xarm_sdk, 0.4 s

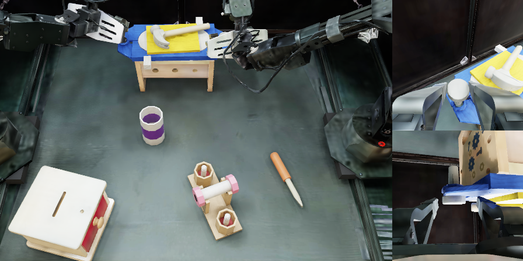R 255 -112 157, 84 24 -48, -26 96 2, 54. L 257 155 205, 75 -42 -51, -50 -87 -2, 31. Camera -500 -11 857, 55 -3 -84, -2 -100 2
right.set_servo_cartesian([255.4, -111.6, 156.9, 177.1, 61.2, -167.3])
right.set_gripper_position(728)
left.set_servo_cartesian([256.5, 154.8, 205.1, -178.0, -59.4, -31.6])
left.set_gripper_position(416)

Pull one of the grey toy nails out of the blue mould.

right.set_gripper_position(731)
left.set_servo_cartesian([259.1, 152.4, 210.3, -178.7, -60.1, -31.0])
left.set_gripper_position(247)
